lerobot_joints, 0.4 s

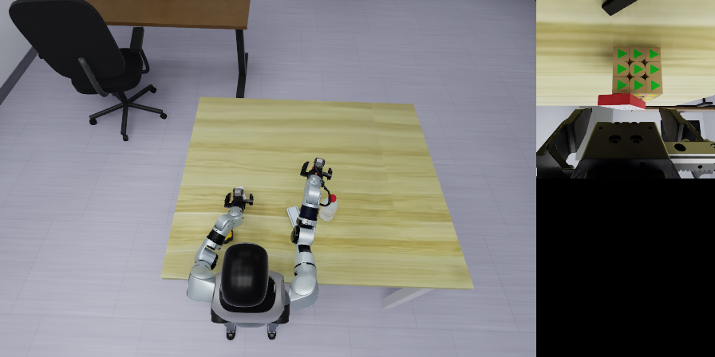R joints -73 -10 -26 36 -7 60 -11, 499 -210 208, 87 -24 -44, 27 96 0, 80. L joints -36 12 -21 5 -49 47 44, 422 99 70, 86 2 -50, -3 100 0, 80. Camera -177 -43 1160, 53 2 -84, 7 -100 2
{"right_j1.pos": -73.1, "right_j2.pos": -10.0, "right_j3.pos": -26.4, "right_j4.pos": 36.2, "right_j5.pos": -7.4, "right_j6.pos": 60.4, "right_j7.pos": -11.3, "right_grip.pos": 100, "left_j1.pos": -36.2, "left_j2.pos": 12.2, "left_j3.pos": -21.1, "left_j4.pos": 4.9, "left_j5.pos": -48.5, "left_j6.pos": 47.0, "left_j7.pos": 43.5, "left_grip.pos": 100}

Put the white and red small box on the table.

{"right_j1.pos": -73.1, "right_j2.pos": -10.0, "right_j3.pos": -26.4, "right_j4.pos": 36.2, "right_j5.pos": -7.4, "right_j6.pos": 60.4, "right_j7.pos": -11.3, "right_grip.pos": 100, "left_j1.pos": -36.1, "left_j2.pos": 12.0, "left_j3.pos": -22.2, "left_j4.pos": 7.7, "left_j5.pos": -47.0, "left_j6.pos": 44.6, "left_j7.pos": 41.8, "left_grip.pos": 100}
